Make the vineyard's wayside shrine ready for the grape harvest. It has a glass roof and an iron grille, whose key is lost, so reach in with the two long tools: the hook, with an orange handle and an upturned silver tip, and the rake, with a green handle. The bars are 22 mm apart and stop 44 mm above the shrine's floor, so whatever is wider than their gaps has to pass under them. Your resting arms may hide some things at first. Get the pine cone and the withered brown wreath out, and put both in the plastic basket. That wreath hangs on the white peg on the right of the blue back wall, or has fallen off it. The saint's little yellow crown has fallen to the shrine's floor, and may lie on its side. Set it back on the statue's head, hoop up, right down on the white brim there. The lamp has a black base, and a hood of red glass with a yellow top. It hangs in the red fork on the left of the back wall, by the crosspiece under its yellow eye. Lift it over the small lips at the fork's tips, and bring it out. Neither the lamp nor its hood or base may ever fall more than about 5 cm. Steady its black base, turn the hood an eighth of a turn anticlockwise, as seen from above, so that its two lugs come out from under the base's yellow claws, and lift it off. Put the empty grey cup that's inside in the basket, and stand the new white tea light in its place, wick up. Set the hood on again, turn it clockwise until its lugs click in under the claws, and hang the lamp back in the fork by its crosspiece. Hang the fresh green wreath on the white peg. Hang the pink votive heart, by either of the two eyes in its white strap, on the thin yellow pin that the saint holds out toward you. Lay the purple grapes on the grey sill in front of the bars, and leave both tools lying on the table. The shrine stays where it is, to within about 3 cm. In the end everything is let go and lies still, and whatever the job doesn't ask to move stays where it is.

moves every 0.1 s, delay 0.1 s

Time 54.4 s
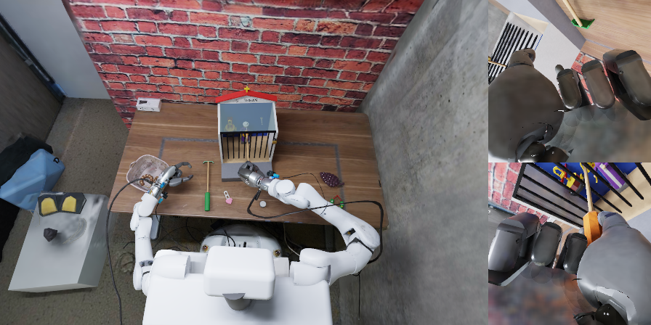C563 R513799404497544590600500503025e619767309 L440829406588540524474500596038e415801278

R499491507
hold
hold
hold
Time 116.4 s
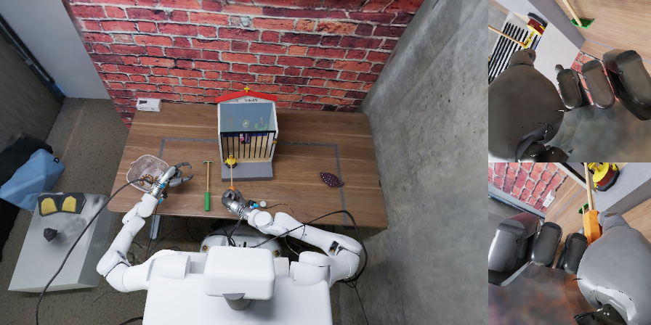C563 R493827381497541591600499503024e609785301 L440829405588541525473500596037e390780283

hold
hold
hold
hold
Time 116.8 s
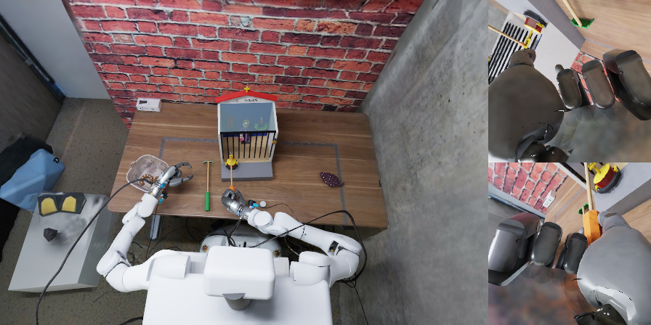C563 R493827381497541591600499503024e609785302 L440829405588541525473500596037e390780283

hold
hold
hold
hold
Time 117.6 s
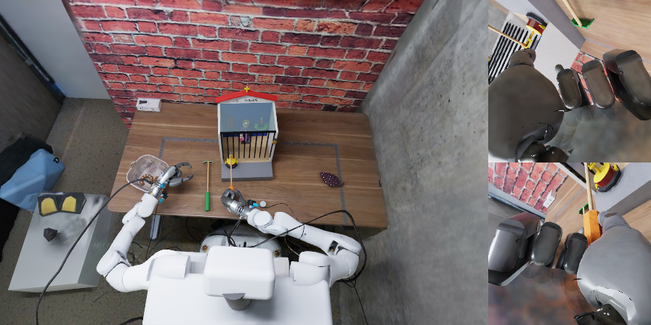C563 R493827381497541591600499503024e609785302 L440829405588541525473500596037e390780283

hold
hold
hold
hold
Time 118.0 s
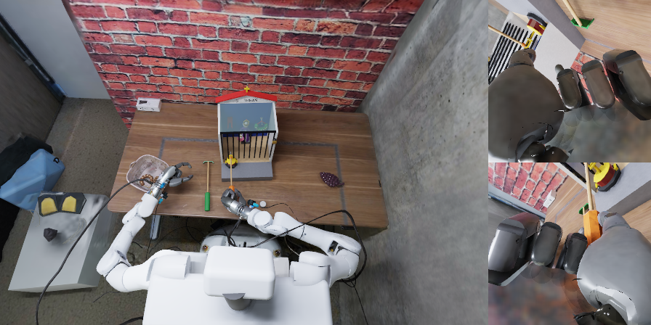C563 R493827381497541591600499503024e609785302 L440829405588541525473500596037e390780283

hold
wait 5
R500498499
R501496498
R501495497
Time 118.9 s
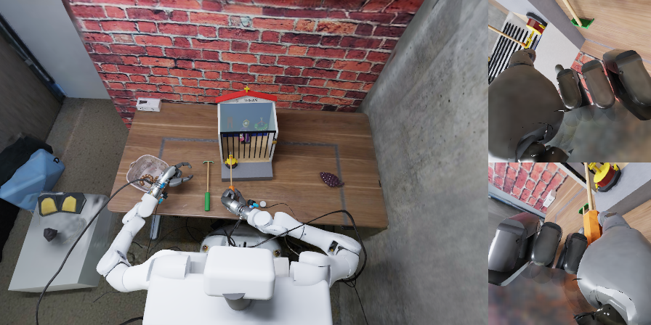C563 R493827381497541591600499504024e609785302 L440829405588541525473500596037e390780283

R501496497
R502499496
R502499495
R502499494
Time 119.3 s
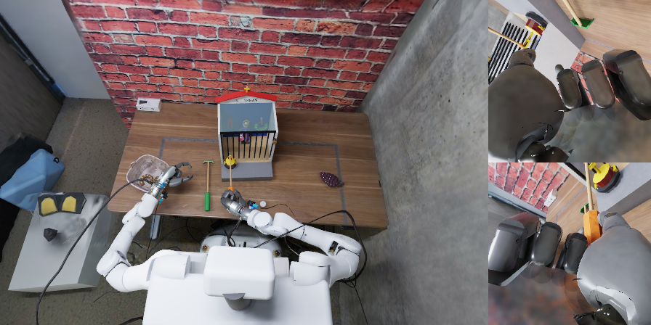C563 R493826379497541591600500504024e609785301 L440829405588541525473500596037e390780283

R502500493
R503501492
R502501491
R502501493
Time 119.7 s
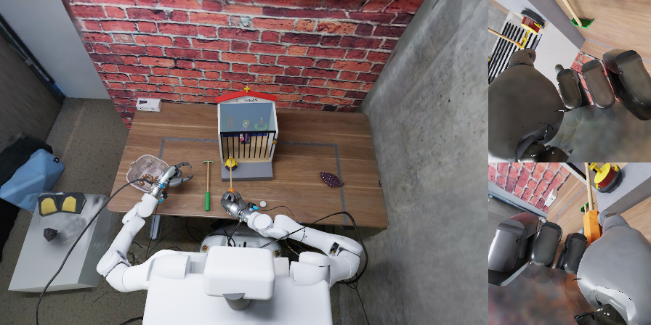C563 R493825377497540591600500504024e610785300 L440829405588541525473500596037e390780283

R501501493
R502501492
R502500493
R502501496
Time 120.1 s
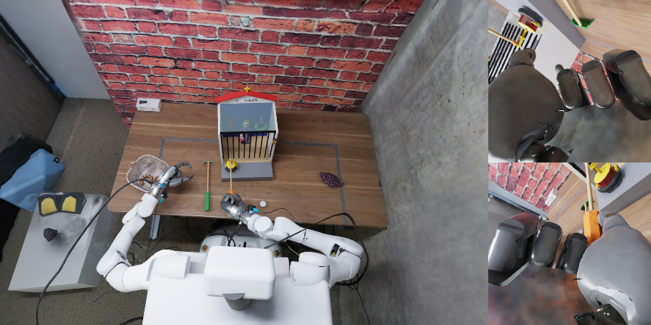C563 R493825374497540591600500504024e610785299 L440829405588541525473500596037e390780283

R502502499
R501501499
R501501499
hold
hold
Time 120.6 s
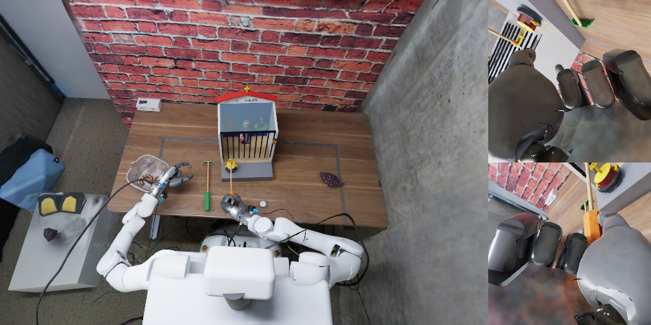C563 R493825374497540591600500504024e610785298 L440829405588541525473500596037e390780283

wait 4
R503498489499501500490
R506495477
R506494469498500501490
R506495468
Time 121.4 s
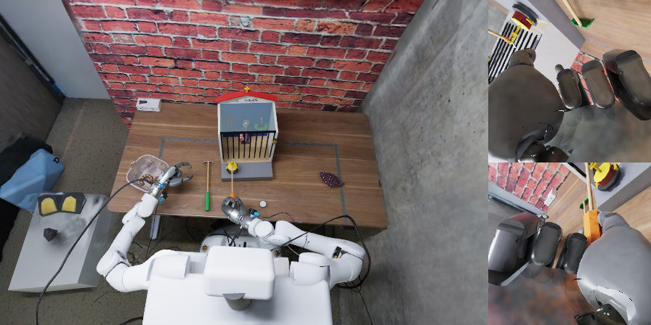C563 R494824370498541591600499502024e612785297 L440829405588541525473500596037e390780283

R507496466497500500490
R508496463497501500490
R508498462497502500490
R508501461496502500490
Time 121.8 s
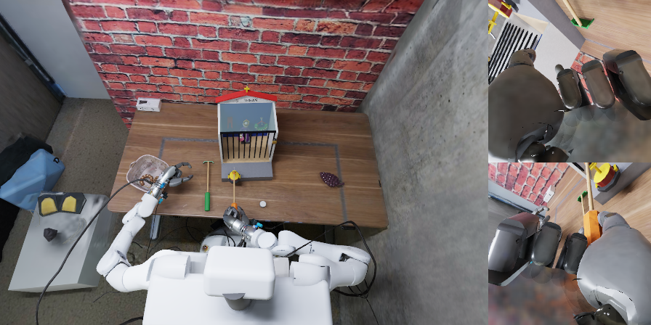C563 R497822355499544590600500501024e616783290 L440829405588541525473500596037e390780283

R505510466496502500490
R504518472497502500490
R502525477
R502528481498502500490
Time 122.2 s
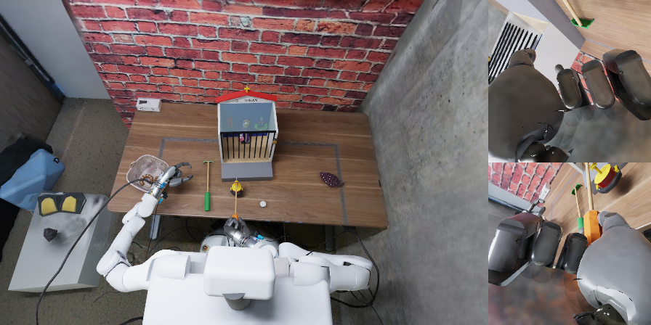C563 R499826344502547588600500498024e617783283 L440829405588541525473500596037e390780283

R501525488
R500521494
R499514499
R498512499
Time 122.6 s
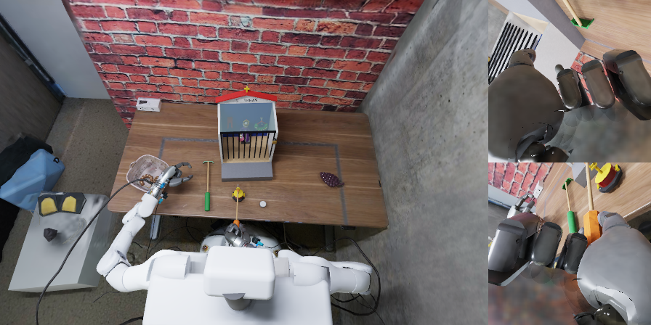C563 R500835340503548588600500496024e617784278 L440829405588541525473500596037e390780283

R498510494
R499509489
R499508485
R499508485
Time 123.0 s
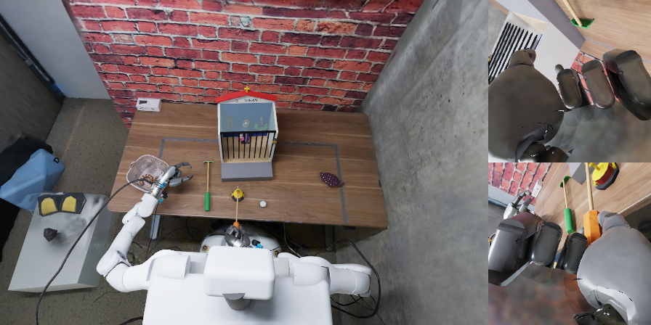C563 R499838338503548588600500496024e616784276 L440829405588541525473500596037e390780283

R503508483
R506507481
R504505487
R501503494
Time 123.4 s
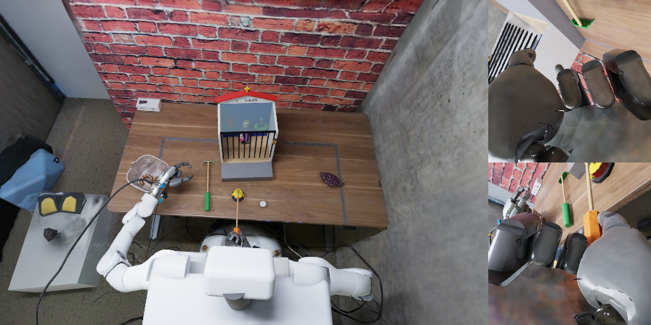C563 R500840331503548588600500496024e617783273 L440829405588541525473500596037e390780283

hold
hold
R521497508
R542493515
R554493523
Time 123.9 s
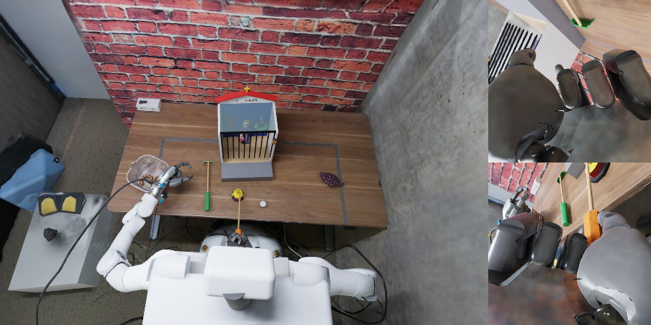C563 R505840331503549587600501496024e621778273 L440829405588541525473500596037e390780283

R553493525
R551498529502501499490
R548504533504504498490
R530504522503502498490
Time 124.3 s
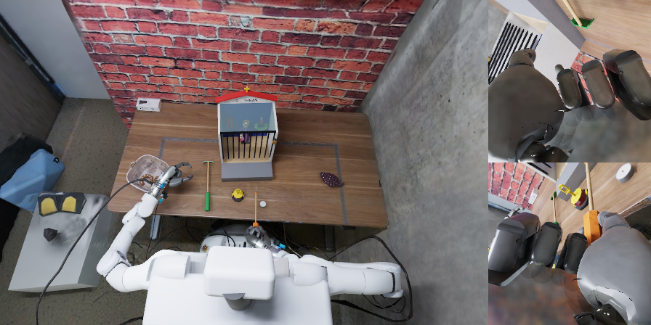C563 R526839340504548588600501495024e631757275 L440829405588541525473500596037e390780283

R529506523502501499490e501489474
R536508529e500490467
R552512542502502500490e500488470
R564513551503503500490e500489475
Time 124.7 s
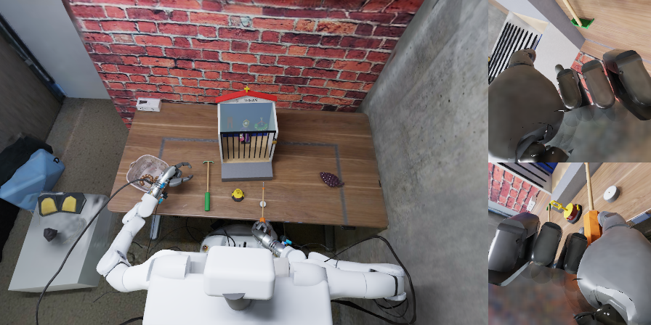C563 R533841346506546589600500494024e631754272 L440829405588541525473500596037e390780283

R573514559504505499490e500494478
R577514562505506499490e498502478
R575514559505506499490
R562513548504506498490
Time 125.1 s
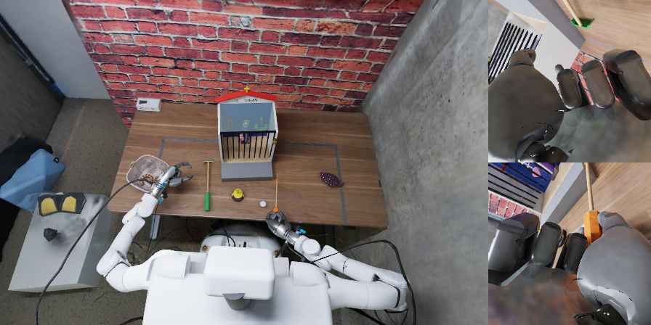C563 R554846362509542590600500490024e630755265 L440829405588541525473500596037e390780283

R537518531503503499490e490532481
R527523526503503500490e485541480
R516525514501503501490
R507521508
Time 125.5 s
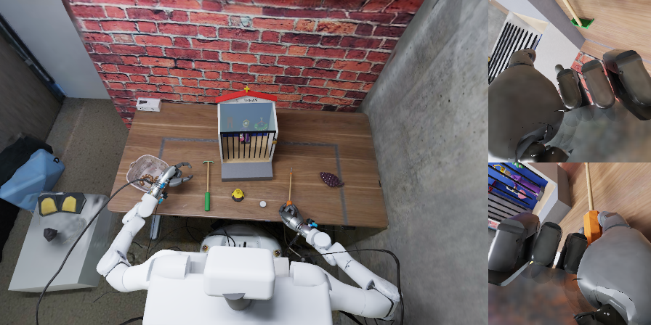C563 R569855373513539591599499486024e627765259 L440829405588541525473500596037e390780283

R500511503501500500529
R499504502500500500529
R500500502500500500522
R500501500500500501505
